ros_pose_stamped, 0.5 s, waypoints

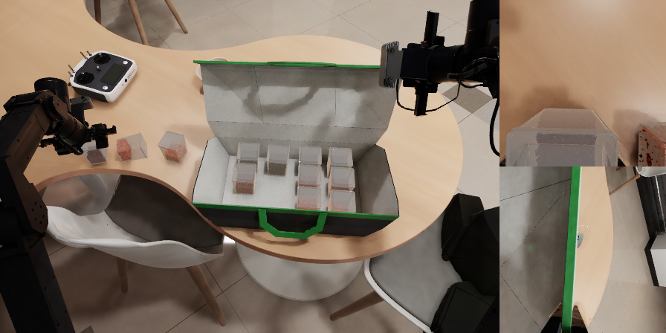R 533 -253 271, 68 44 -59, 67 -5 74, 5. L 525 439 45, 36 7 -93, 20 -98 1, 47. Camera 0 -1 704, 57 4 -82, 2 -100 -4
right_pose: {position: {x: 0.5331, y: -0.2531, z: 0.2706}, orientation: {x: 0.577, y: 0.678, z: 0.437, w: 0.129}}
right_gripper: {position: 0.0048}
left_pose: {position: {x: 0.5249, y: 0.4395, z: 0.0449}, orientation: {x: -0.978, y: -0.097, z: -0.185, w: 0.015}}
left_gripper: {position: 0.0475}

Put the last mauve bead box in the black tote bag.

right_gripper: {position: 0.0000}
left_pose: {position: {x: 0.5225, y: 0.4384, z: 0.0570}, orientation: {x: -0.975, y: -0.100, z: -0.196, w: 0.016}}
left_gripper: {position: 0.0350}
